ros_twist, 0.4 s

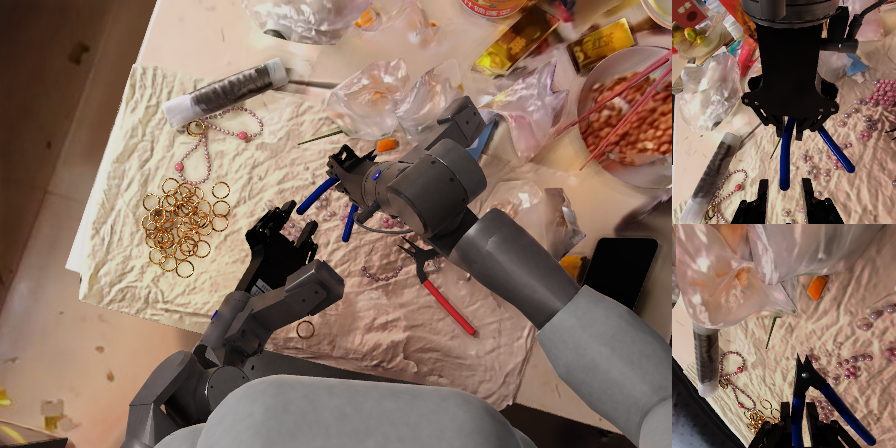R 376 -5 98, 26 38 -89, -74 -51 -44, 14. L 320 46 114, 80 -39 -46, -59 -66 -47, 31. Camera 102 3 1277, 18 0 -98, -2 -100 0

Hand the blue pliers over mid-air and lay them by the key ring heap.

right_twist: {linear: {x: 0.000, y: 0.000, z: 0.000}, angular: {x: 0.00, y: 0.00, z: 0.00}}
right_gripper: {position: 0.000}
left_twist: {linear: {x: 0.030, y: -0.017, z: -0.013}, angular: {x: 0.02, y: -0.01, z: -0.02}}
left_gripper: {position: 0.030}
